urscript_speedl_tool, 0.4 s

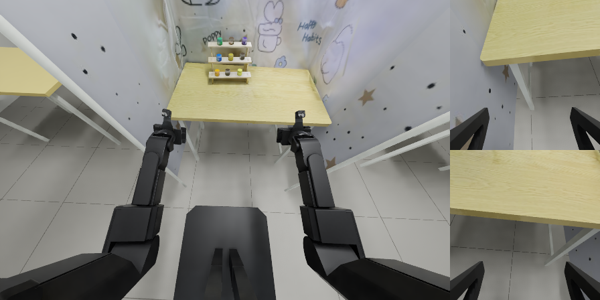R 294 460 358, 8 54 84, 99 -13 -1, 78. L -224 465 363, -4 54 84, 99 14 -4, 78. Base. Camera 573, 1 88 48, 100 -1 0

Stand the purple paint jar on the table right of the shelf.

speedl(in_tool([0.108, -0.103, -0.204, 0.52, 0.16, 0.00]), a=5) # right
rq_move(104) # right
speedl(in_tool([0.116, 0.098, -0.198, -0.50, 0.18, -0.02]), a=5) # left
rq_move(104) # left
set_base([0.000, 0.000, 0.000])
